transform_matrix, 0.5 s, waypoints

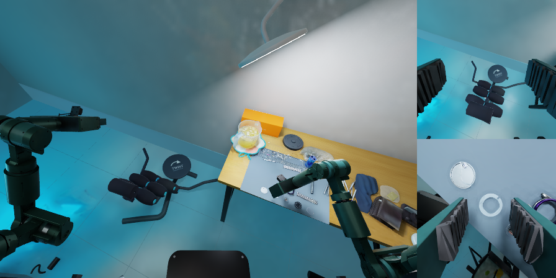R 403 -315 48, 20 9 -97, 37 -93 -1, 40. L 552 448 340, 74 -2 -67, -3 -100 0, 80. Base. Camera 59 1 830, 64 0 -77, 0 -100 0
right matrix: 0.907 0.370 0.203 0.403 0.358 -0.929 0.095 -0.315 0.223 -0.013 -0.975 0.048; gripper: 0.040
left matrix: 0.671 -0.026 0.741 0.552 -0.021 -1.000 -0.017 0.448 0.741 -0.004 -0.671 0.340; gripper: 0.080
base: 0.000 0.000 0.000

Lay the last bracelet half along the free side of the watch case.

right matrix: 0.905 0.371 0.207 0.404 0.359 -0.929 0.095 -0.316 0.227 -0.012 -0.974 0.075; gripper: 0.039
left matrix: 0.671 -0.027 0.741 0.552 -0.021 -1.000 -0.017 0.448 0.741 -0.004 -0.671 0.340
